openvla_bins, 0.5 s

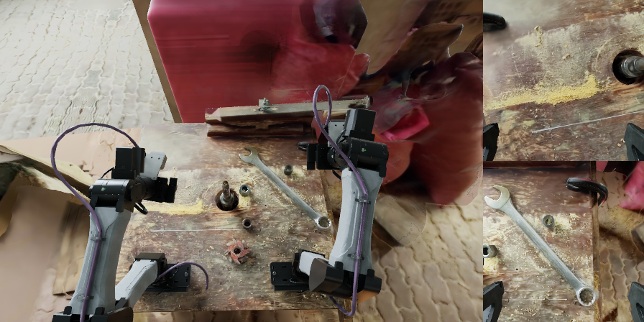R 243 -10 754, 0 0 100, 100 0 0, 90. L -243 73 783, 9 3 100, 99 14 -9, 90. Camera 977, 1 -49 -87

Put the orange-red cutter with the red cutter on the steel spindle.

128 128 128 128 128 128 255 159 160 142 130 148 151 255
